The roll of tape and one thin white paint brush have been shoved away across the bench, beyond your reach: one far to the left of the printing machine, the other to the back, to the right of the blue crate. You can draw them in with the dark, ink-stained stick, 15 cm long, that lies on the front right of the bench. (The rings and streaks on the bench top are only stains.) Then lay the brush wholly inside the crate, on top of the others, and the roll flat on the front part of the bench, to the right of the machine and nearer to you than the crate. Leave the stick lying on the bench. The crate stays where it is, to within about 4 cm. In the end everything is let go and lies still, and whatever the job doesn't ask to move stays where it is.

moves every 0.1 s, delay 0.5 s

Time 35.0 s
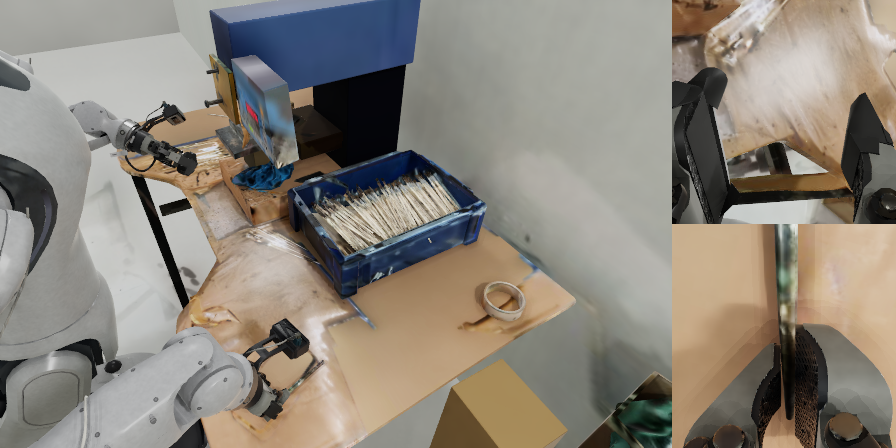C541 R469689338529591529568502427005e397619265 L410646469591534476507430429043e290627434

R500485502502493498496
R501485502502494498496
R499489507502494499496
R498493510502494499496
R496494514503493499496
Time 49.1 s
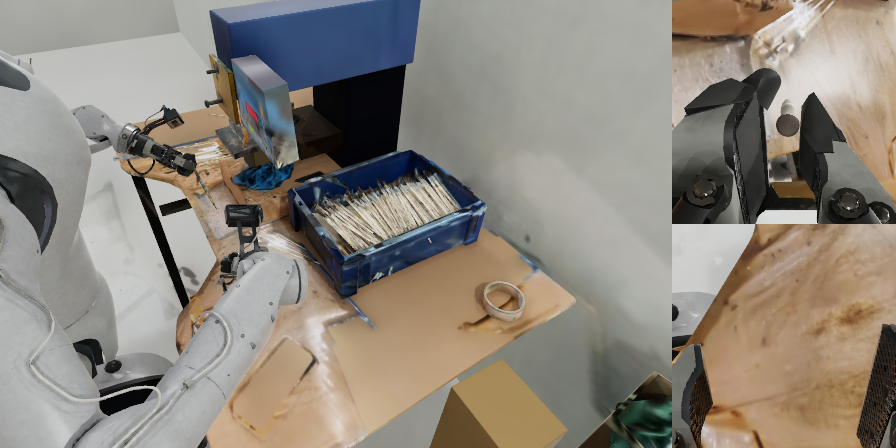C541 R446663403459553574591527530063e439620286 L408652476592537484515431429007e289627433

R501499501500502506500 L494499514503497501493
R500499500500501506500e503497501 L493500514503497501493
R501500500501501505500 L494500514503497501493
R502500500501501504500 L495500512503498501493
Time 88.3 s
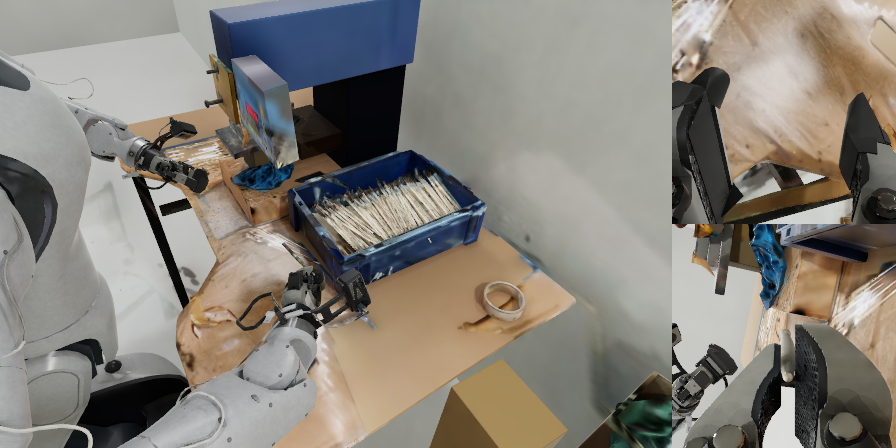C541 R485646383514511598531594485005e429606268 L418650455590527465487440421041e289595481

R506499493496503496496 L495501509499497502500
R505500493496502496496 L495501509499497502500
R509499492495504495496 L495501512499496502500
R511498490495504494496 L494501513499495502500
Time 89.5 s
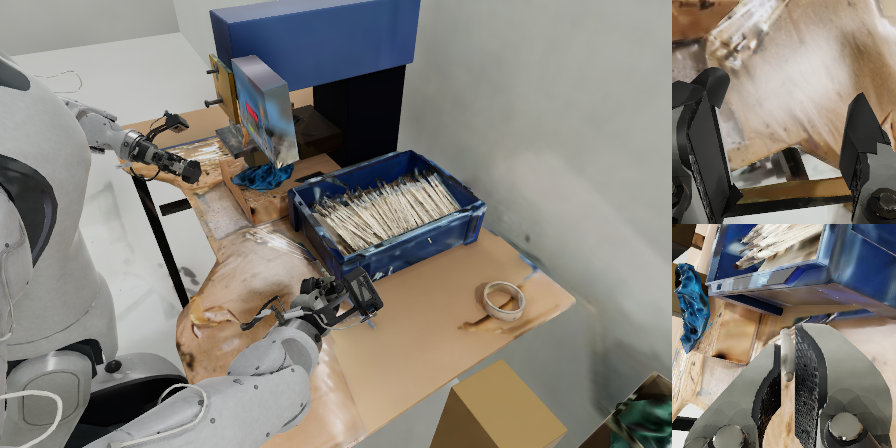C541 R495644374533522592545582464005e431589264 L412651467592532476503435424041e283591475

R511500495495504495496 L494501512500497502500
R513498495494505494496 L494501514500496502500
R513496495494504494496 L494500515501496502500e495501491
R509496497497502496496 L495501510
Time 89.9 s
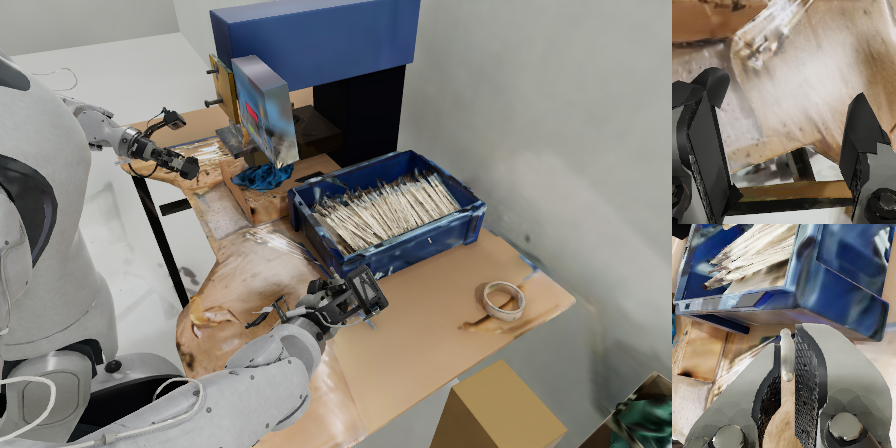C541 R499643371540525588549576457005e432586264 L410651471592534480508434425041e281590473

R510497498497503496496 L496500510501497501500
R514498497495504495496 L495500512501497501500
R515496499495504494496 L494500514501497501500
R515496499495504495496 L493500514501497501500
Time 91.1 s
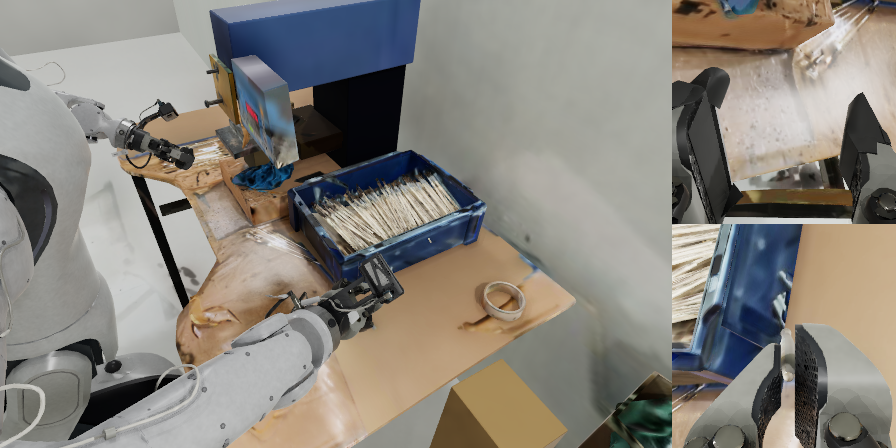C541 R514643367559533574552554434005e431591265 L404651485592538492520437425041e277589467

R515500505496503497496 L495500513503498501500
R514500506496503497496 L494500513503497501500e497504493
R515499505496504497496 L494500512503497501500e497505492
R514499506496503497496 L495498513503497501500
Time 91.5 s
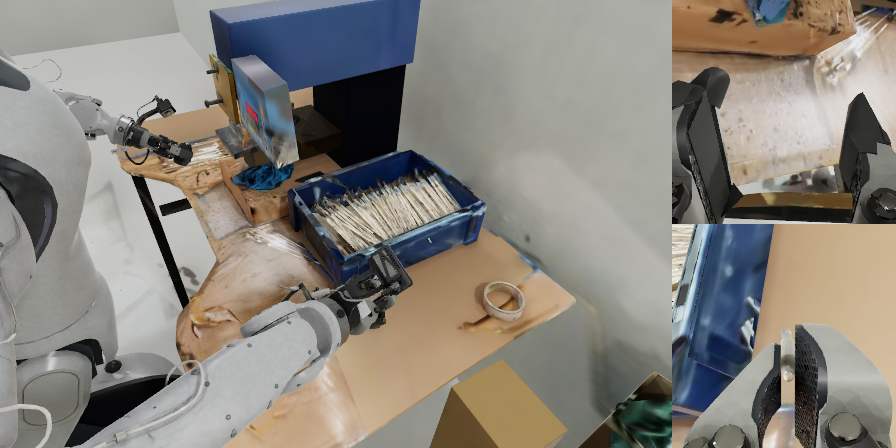C541 R520643367564534569551547428005e432597266 L402651489592540496523439424041e277589466

R514500507496503498496 L496498514503497501500
R514501507496503498496 L495499514503497501500
R514500508497503498496 L494500513503498501500
R513500508496503499496 L494500513503498501500
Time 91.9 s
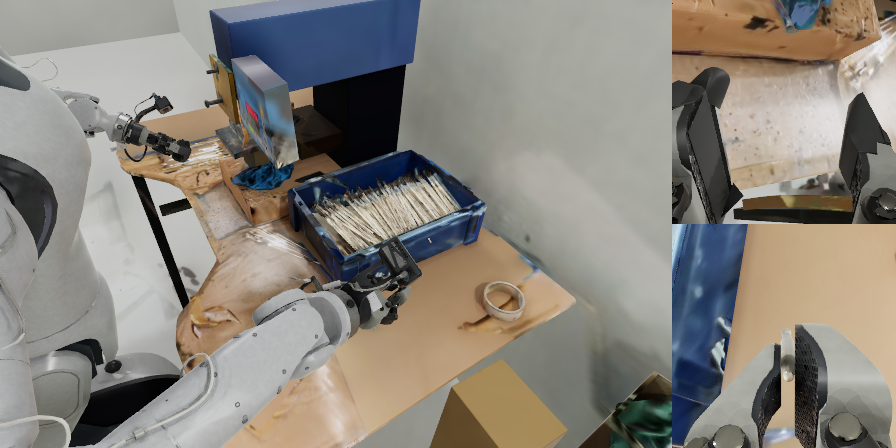C541 R526644369569536563550540423005e433604270 L400651494591542500526442423041e276589464

R513500508496502499496 L494500513502497501500
R514499508497502498496 L494500513502497501500
R514501507496503498496e507512516 L494500513503497501500
R508501506497502499496 L496500509502498501500e499504495
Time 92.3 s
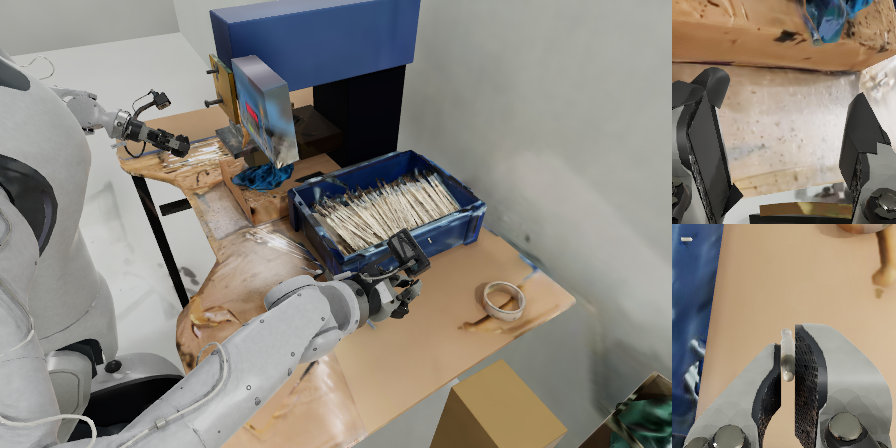C541 R531644371573537557547533418005e436610274 L398651499590542505530446421041e275590462

R508500507498502499496 L496499509502498501500e499504495
R512500505497502498496 L496498511503498501500
R514501507496502498496 L495498513503497501500
R514501507496503498496 L494499513503497501500
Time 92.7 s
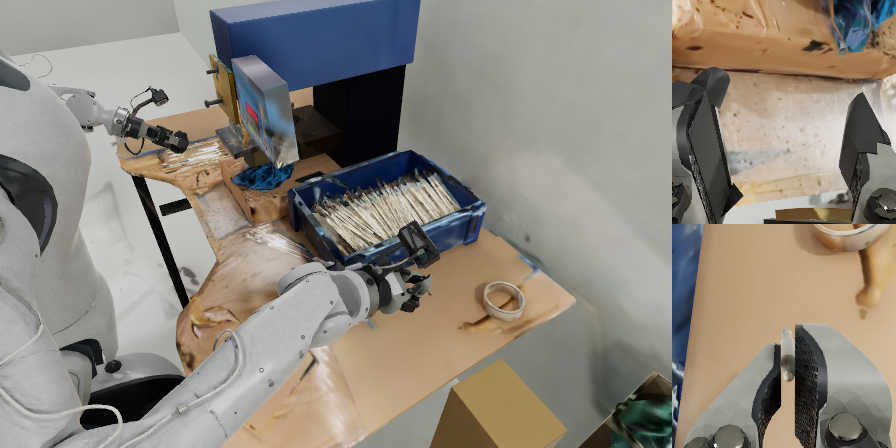C541 R537645373576539552545527415005e439613279 L397651504590543509533448421041e275590462

R514500508496503499496 L494499514503497501500
R513500508496503499496 L494499514503498501500
R513499507496502498496 L495499512503498501500
R509500506497501499496 L496499509
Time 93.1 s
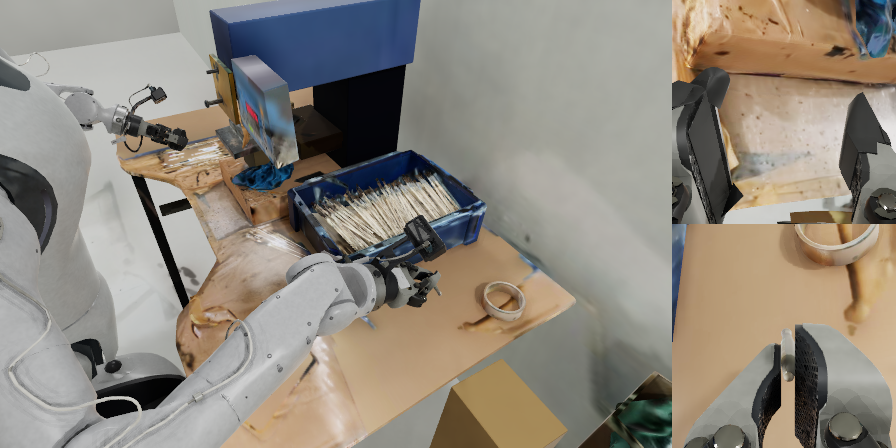C541 R541646375578540548543522412005e441616284 L395651507589544512535451420041e275591461

R508501505498502499496 L497499509502498500500
R508500505498502499496 L496499509502498500500
R508501505497502499496 L497499509502498500500
R508500504497502499496 L497498509
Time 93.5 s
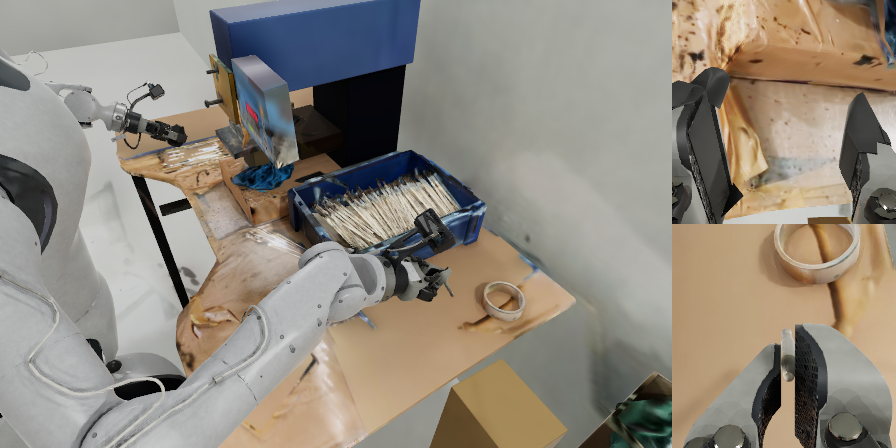C541 R547646377581541542539516409005e445618290 L393651512588545516538455420041e275591460

R507500504 L497498508502498500500
R507500504498501499496 L498498507
R506500503 L498498506502499501500
R505500503498501499496 L498498506
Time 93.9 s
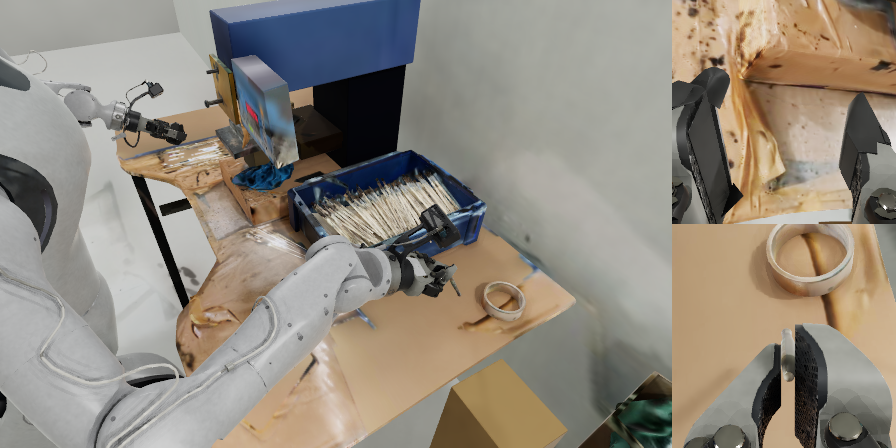C541 R551647379583541538537512408005e447619295 L391651515587545519540457419041e274591460

R505500502 L498499505501499500500
R504500503498501500496 L498500504501499500500
R504500502 L498499504
R505499503499501499496 L498499505501499500500
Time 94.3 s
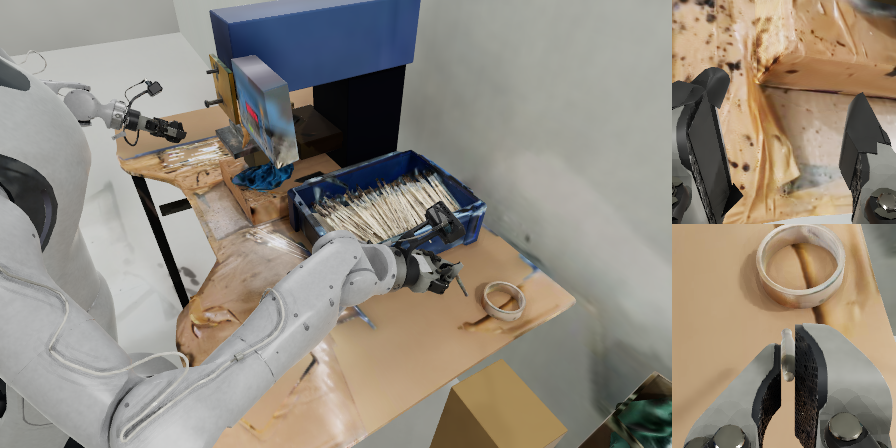C541 R553647381584541536536509407005e449619298 L390650518587545522542458419041e274591460

R505500502498501499496 L498499505502498500500
R504500503 L498499505
R505500502498501499496 L499498504
R505500502 L499498504501499500500
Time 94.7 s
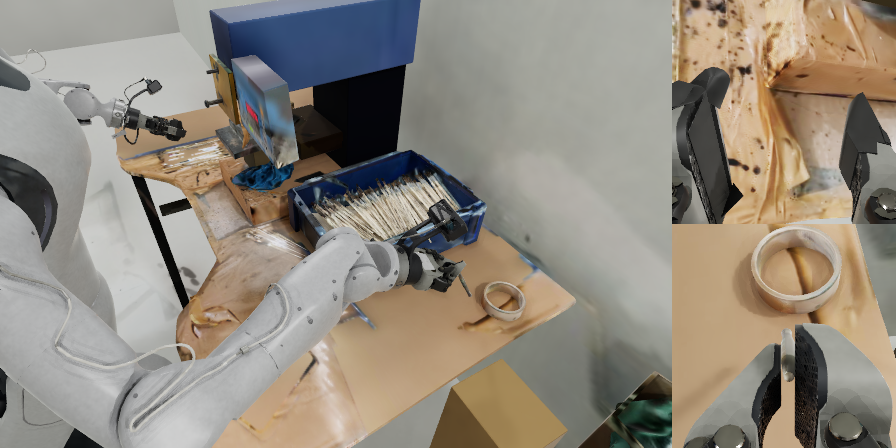C541 R555647381584541534535507406005e450619300 L390650519586545523543459419041e274591460

R504500503499501499496 L499498505
R504499502 L499499505
R502500501 L499499504
L500498501
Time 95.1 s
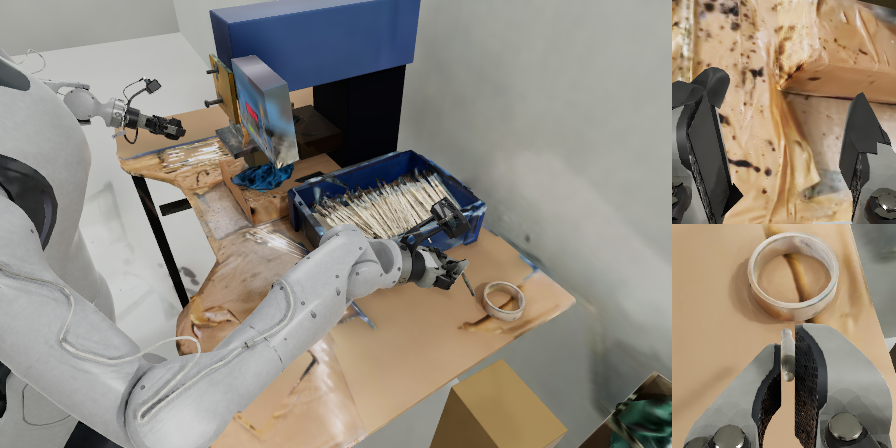C541 R557647382585541532533504406005e451619302 L389650521586545525544461419041e274591460

L501498500
hold
hold
R506499502499500501496 L500501504501500502500
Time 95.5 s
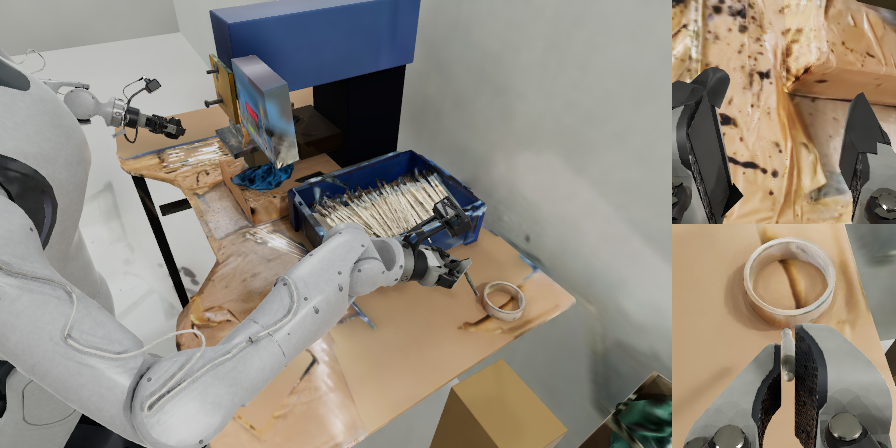C541 R558648383586541531533503406005e452619304 L388651522585545526545461420041e274591460

R512498504 L500503508501501504500
R515497506 L499504511500501505500
R514499506499501501496 L499504512500500504500
R514499506 L499504512501500504500
R514498506500500502496 L499505511501501504500
R514499505 L500504511500501504500
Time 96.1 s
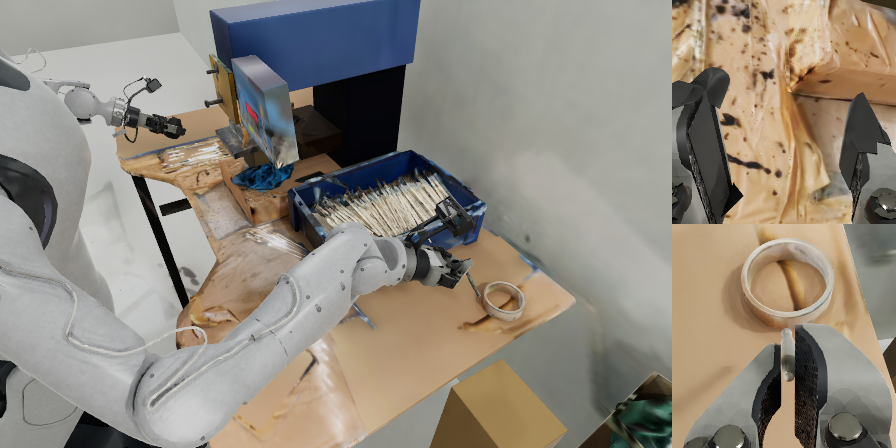C541 R560648383586541531533503406005e453618306 L388651523584547526545463419041e275591461

R510499504 L500502508500500503500
R509502504 L500502509500500504500
R511505505499500501496 L499505511500501505500
R512507504 L499505513501501505500
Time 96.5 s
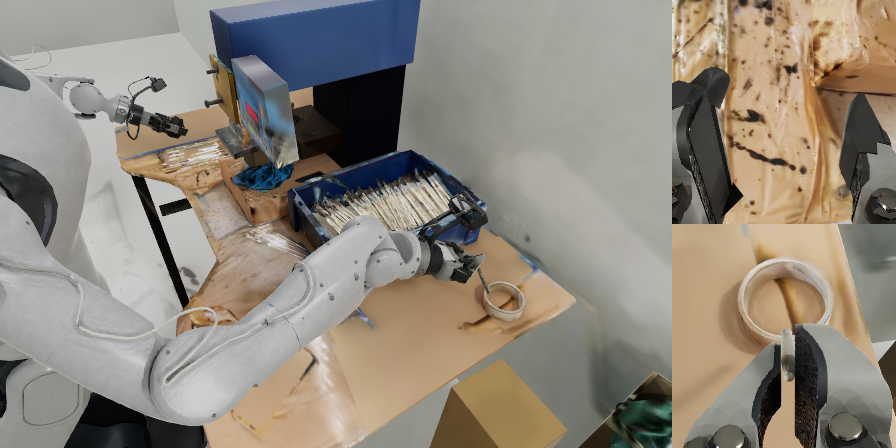C541 R565647385585543530532502405005e455617311 L388653527582552525547465419041e276590465

R512506506 L499505513501501504500
R509505504500500501496 L500503509500500503500
R504508502 L500503509500500503500
R501511501 L499504511500501504500
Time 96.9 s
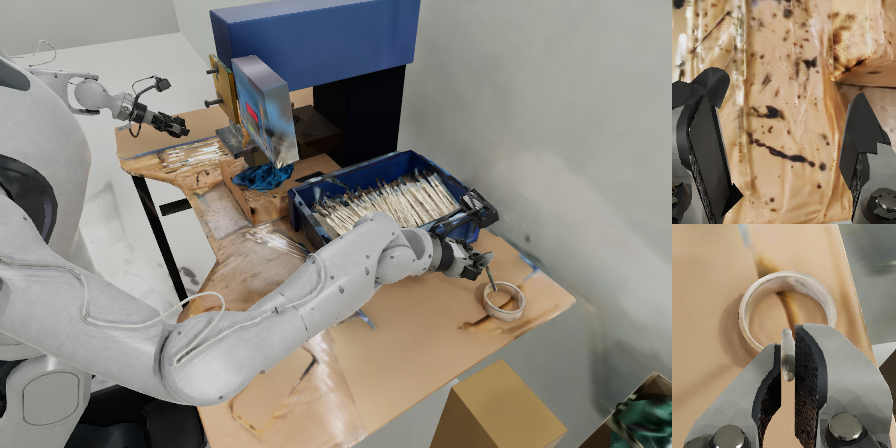C541 R570648386585544530532503405005e457615316 L388655530579557524548468418041e278589468

R500516500 L499505512500501505500
R499518500 L500505512500501505500
R493514498 L500505513501501505500
R488510497500500502496 L499505513501501505500
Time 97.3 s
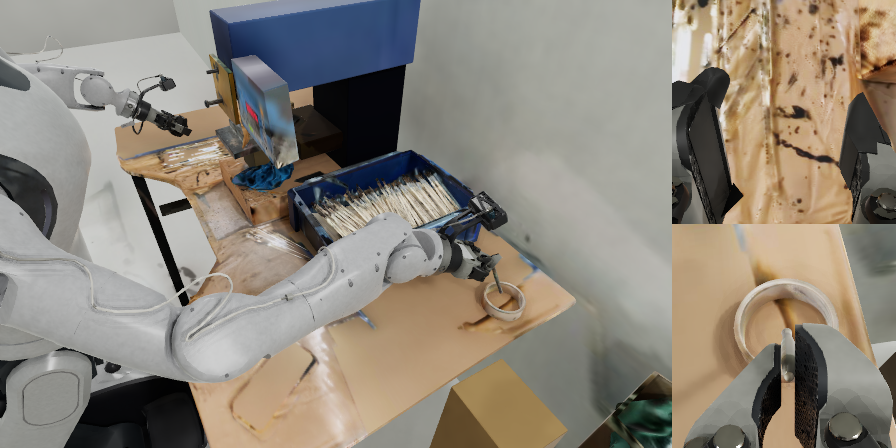C541 R574651388584545530532502405005e458614322 L387657534576561523549471418041e281588473

R486507494 L499506512500501505500
R487506492499500502496 L499506512500501505500
R487506493 L499506510500501505500
R487504493 L499505509500501505500
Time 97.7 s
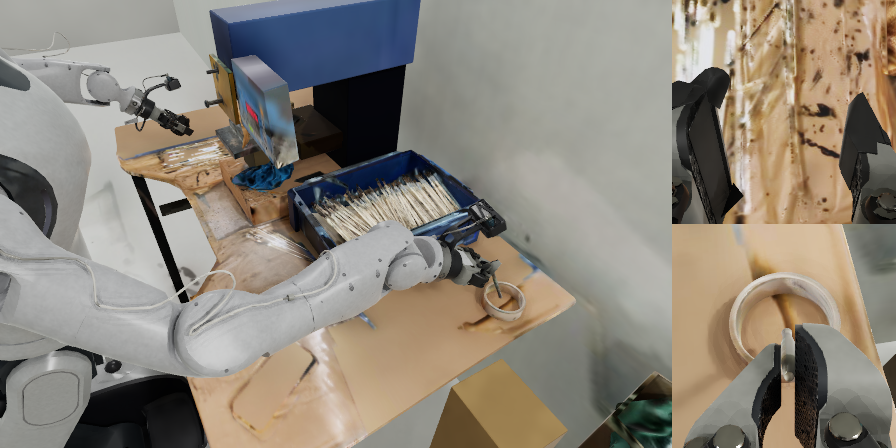C541 R574655388584545530532502405005e458615323 L387660539572566522549474417041e283587477

R486503492499501502496 L499505510500500504500
R486501492 L500505511500500504500
R486500493 L499506510500501505500
R485501493500500501496 L499505510500501505500
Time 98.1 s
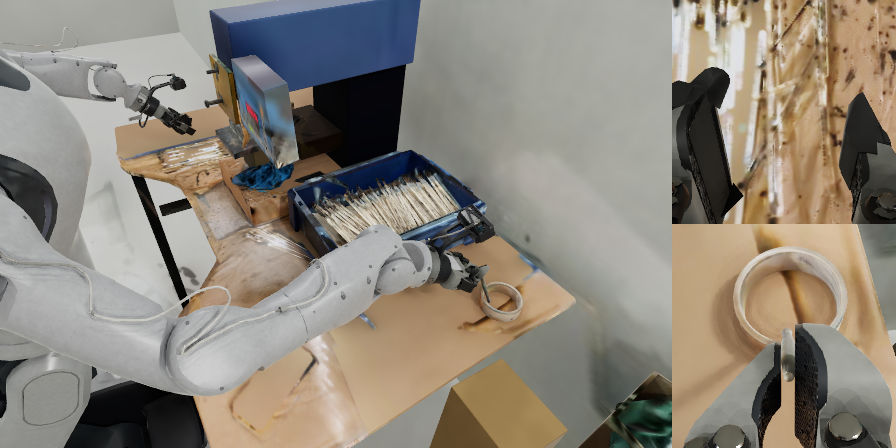C541 R569658387583547530533503406005e456617318 L387662543567571521550478416041e287585481

R485502492499500502496 L499505510500501504500
R486501492 L499506510500501504500
R490501494 L499505507500500503500
R489502494500500502496 L499504507500500503500
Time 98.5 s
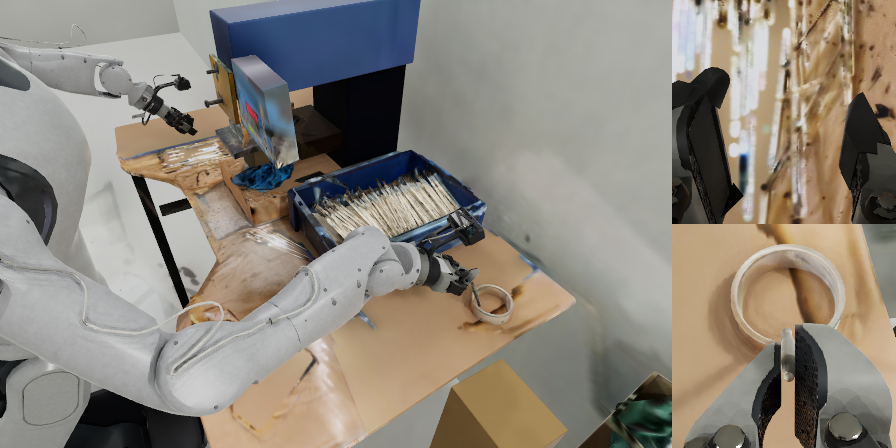C541 R563658385583548529532502405005e454619313 L386664547563575521550481416041e291583485

R487501493 L499505509500501504500
R486500492e492504488 L499505511500501505500
R485501492499500502496e492505489 L499505510500501505500
R485502493 L499505510500501505500
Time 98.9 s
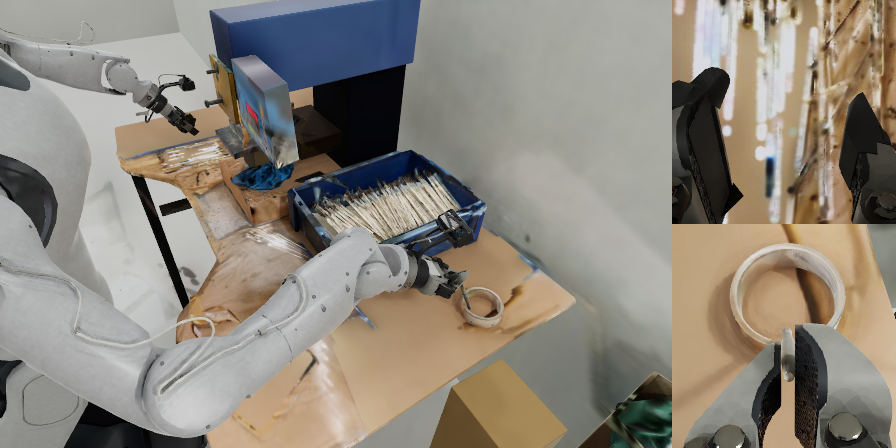C541 R558658383582549529532502405005e452619308 L386666551559578520550484415041e295581489

R486500493 L499506510500501505500
R486501493499501502496 L499506510500501504500
R489501494 L498505507500501503500
R489500495 L497505507500500504500
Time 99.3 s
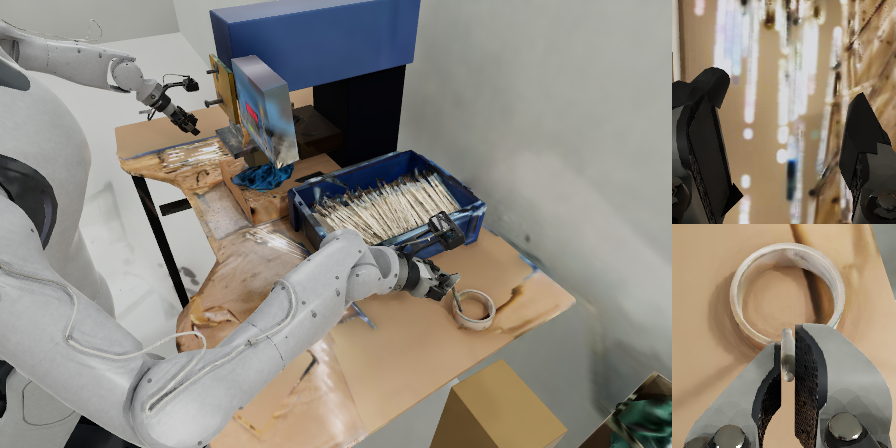C541 R553658381581551529532503405005e450620304 L385668554554582519551487415041e299579492

R487501493 L498506508500500505500
R485502492499500502496 L498507510500501505500
R485501492 L497507510500501505500
R486500493 L497507510500501505500
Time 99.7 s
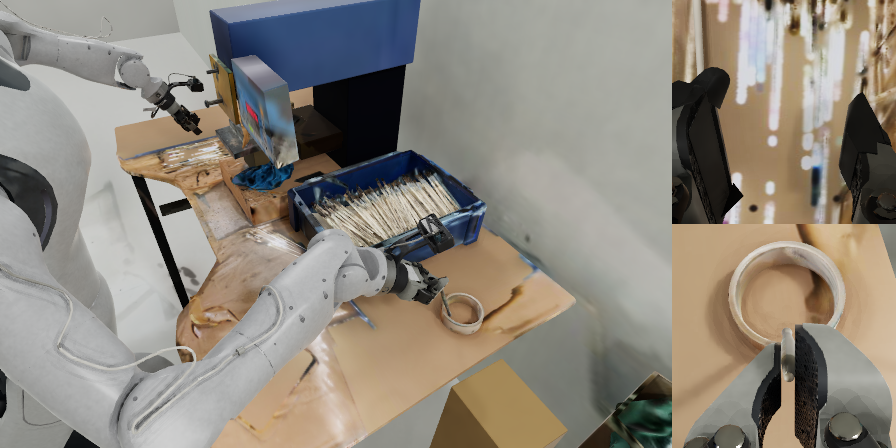C541 R547657380580553528532503405005e448621300 L385670558550585519550490414041e304577496

R487501494500500501496 L498506508500501504500
R488501494 L498506508500501504500
R490500494499500502496 L498505507500500504500
R493497495500500500496 L498504506500500503500
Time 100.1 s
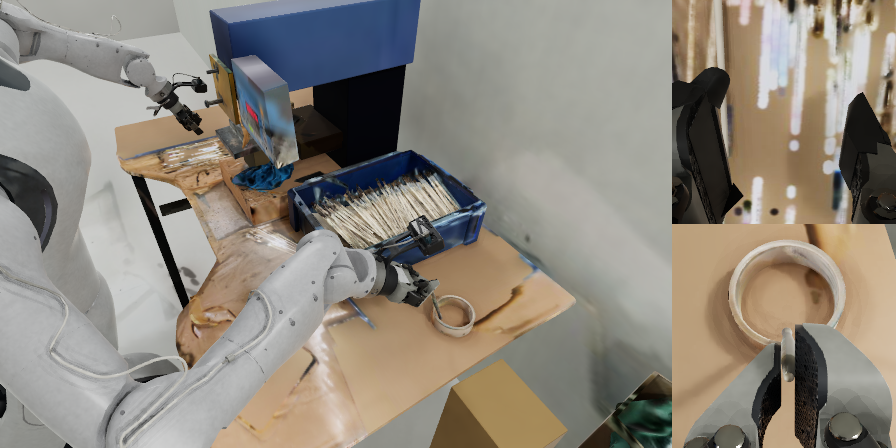C541 R542657378579554528532502405005e447620296 L385672562545587518550492414041e310575499

R496493497e494505496 L497504504
R496494497500500498496e493506497 L497504504500501502500
R495495499501500498496 L498504504
R496495499 L499503503500500502500
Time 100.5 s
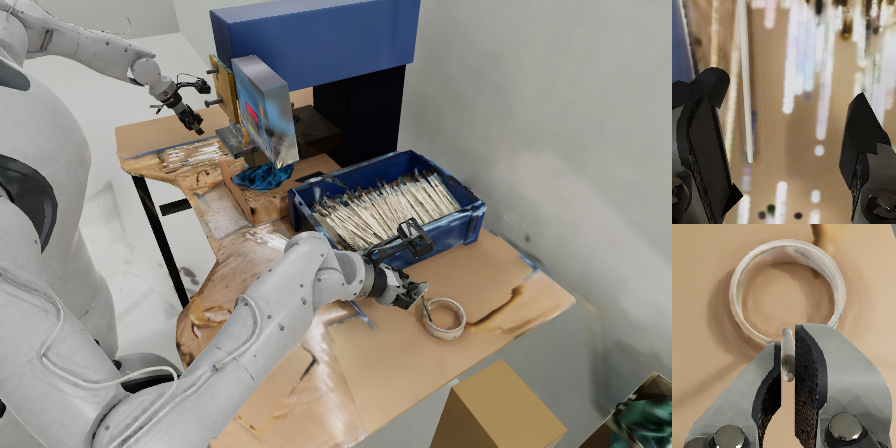C541 R537657376579555528532503405004e445620292 L385674565541590518549495413041e316573501

R498494498501500499496 L498503502
R498494497501501498496 L499502503500500502500
R498496497 L498503503
R498497498 L499503502
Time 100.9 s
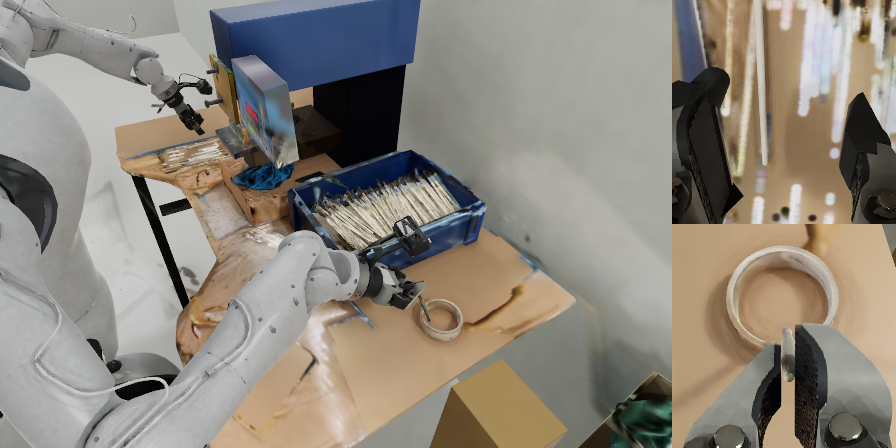C541 R535655375580553529532502405004e443620291 L384675567538591517548496413041e320572502

R498495498500500499496e495505499 L498503502500500502500
R498495498500500498496e494506499 L499502502e509496502
R496497499 L499502502
R497497499501500499496 L499501503501501501500
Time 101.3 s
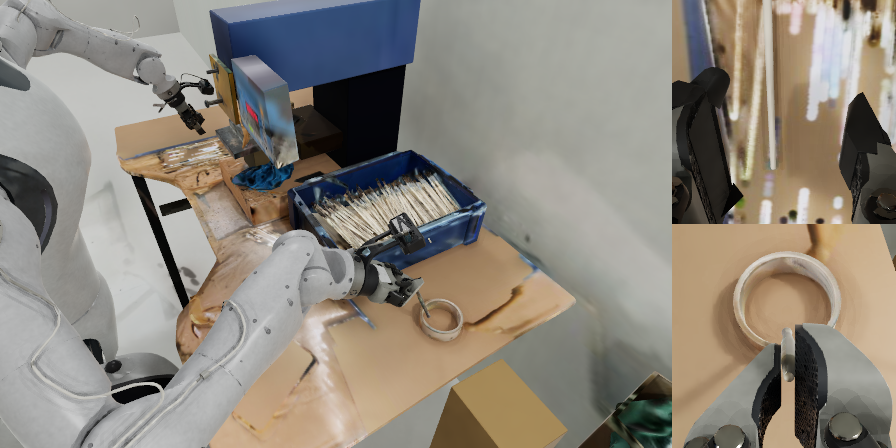C541 R534653375581551529532503405004e442621290 L384676568537591517549497413041e322572503

R498495498 L500501503500501501500
R498496498500500499496 L499502502
R498496498500500499496 L498502503500500502500
R499497498e494506500 L498502502
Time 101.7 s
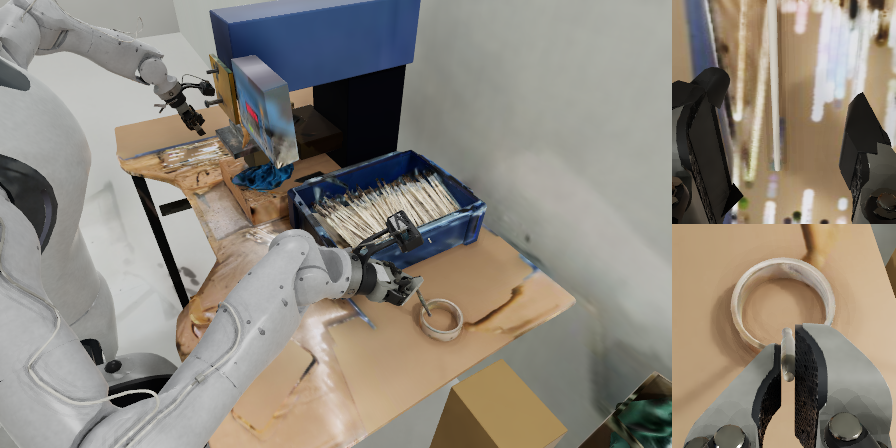C541 R534651374582549529532502405004e441621289 L384677569535592517549498413041e324571503

R499499498e495506501
R498501500
hold
hold
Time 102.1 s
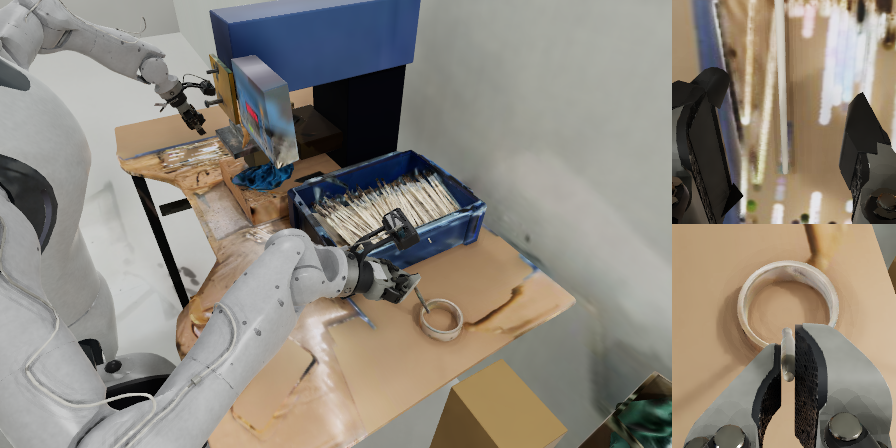C541 R533649375583548530533503405004e440622289 L384677570534592517548498412041e326571504

hold
hold
hold
hold
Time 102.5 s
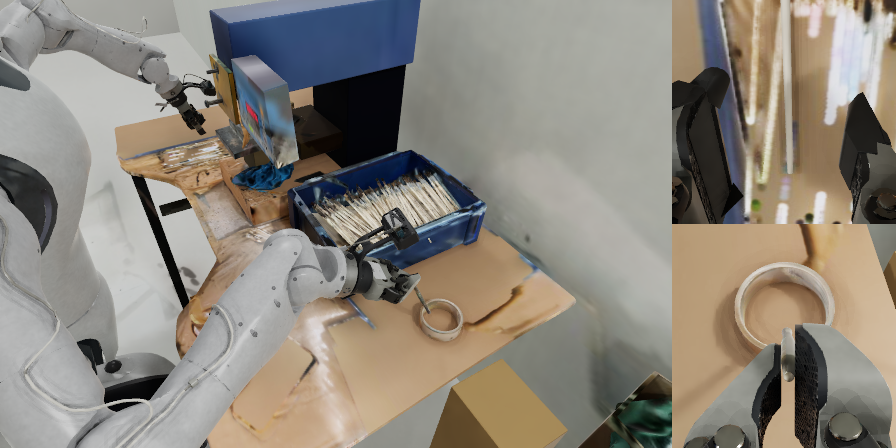C541 R533649374583547529532502405004e439623288 L384677570533593517548499412041e327571504

R494502499501499498496
R489504498502497496496
R485507497502496496496
R485507495501496496496
R485506496501496496496
R486506496501496496496e483504489
R491504497501498498496e487505494
R490506497501498498496
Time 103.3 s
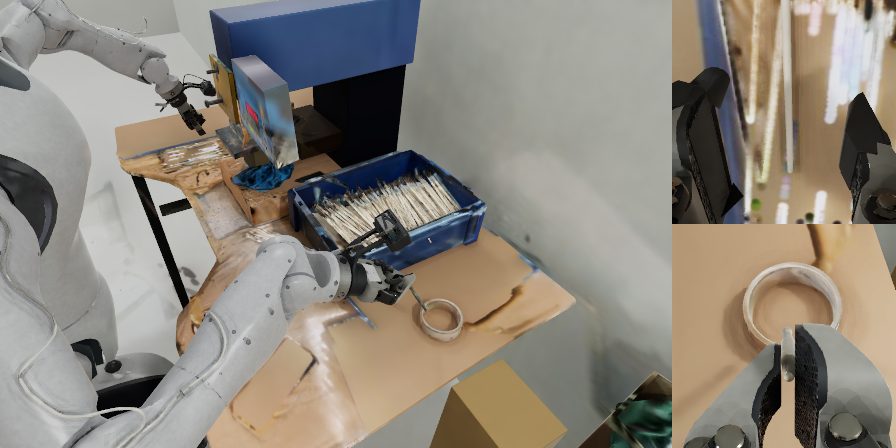C541 R529649374584543534536504407004e436623285 L384677570533593517548499412041e327571504

R488504499502497496496
R485508497502496496496
R486508496501496496496
R486508496501496497496 Le504496500
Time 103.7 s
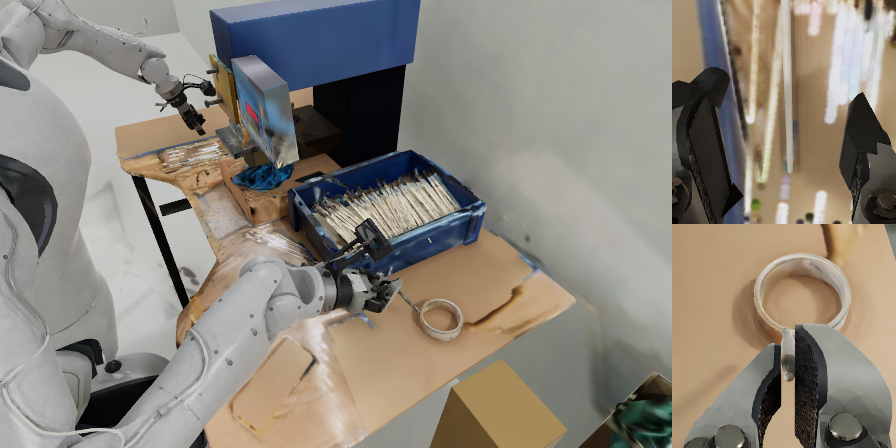C541 R524651372584538538540503408004e430624281 L384677570533593517548499412041e327571504

R489506497501497498496 Le505496500
R494510497
R497513499 L501498501
R498516499500500499496 L502498500
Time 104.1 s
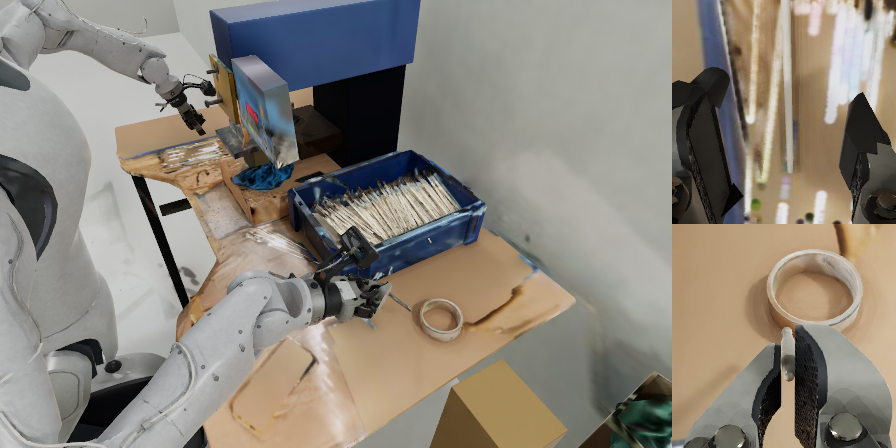C541 R519653372584531544545503411004e426624278 L384677570533593517548499412041e328571504

R496517500 L502499500
R496518500500499500496
R497514500
R495514498498500502496
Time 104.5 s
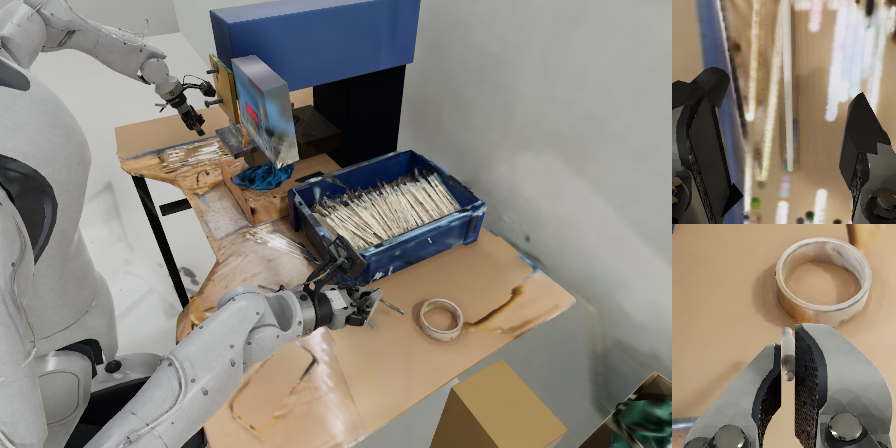C541 R517655371584529546547503412004e423623276 L383678570533593517548499412041e329570504

R493513497497500505496
R491514496496499507496
R492512495496500507496
R495509496497500504496
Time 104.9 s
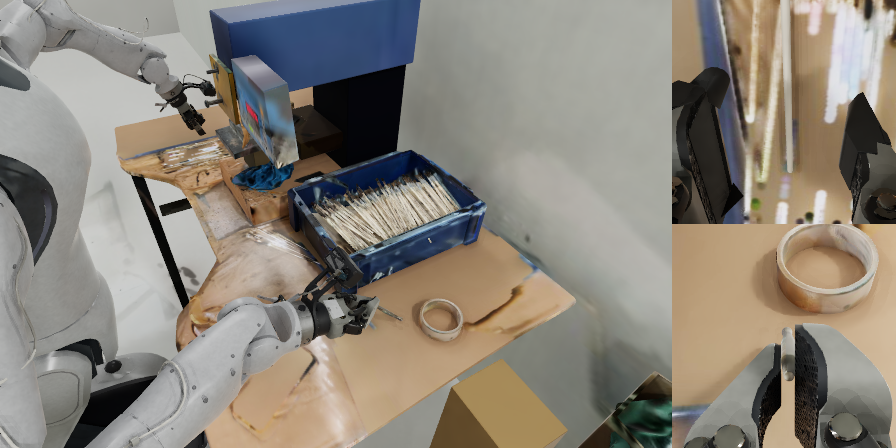C541 R516661371584528547548503412004e421625276 L384677570533593517548499412041e329570504

R494512496497500506496
R491517495495500508496
R490519494494500510496
R491517495495500509496
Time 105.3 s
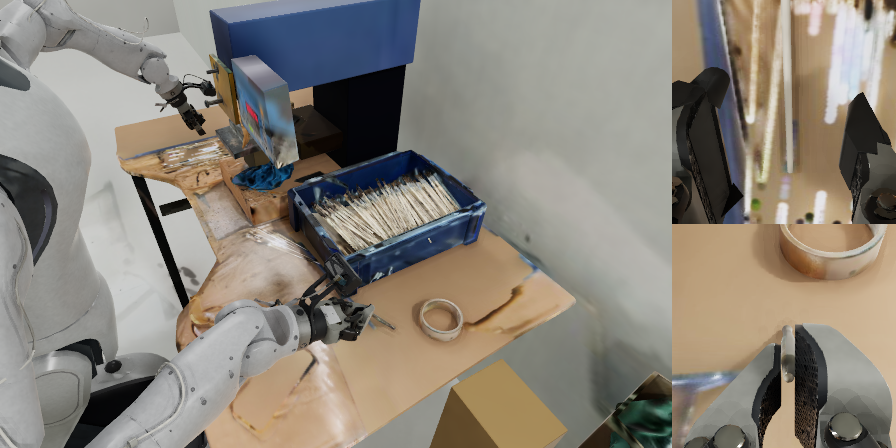C541 R513665370581535546548503413005e421624276 L384677570533593517548499412041e329570504

R495510496497500505496
R496510497497500505496
R495514496496500507496
R494516496495500509496
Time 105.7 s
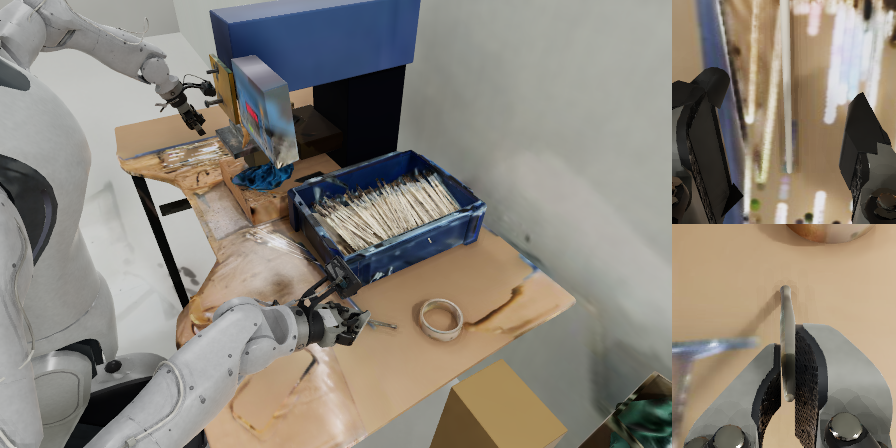C541 R511669369578544544548503412005e422623275 L384677570533593517548499412041e329570504

R495517496495500509496
R498511497497500505496
R498511497497500505496
R497515498495500507496
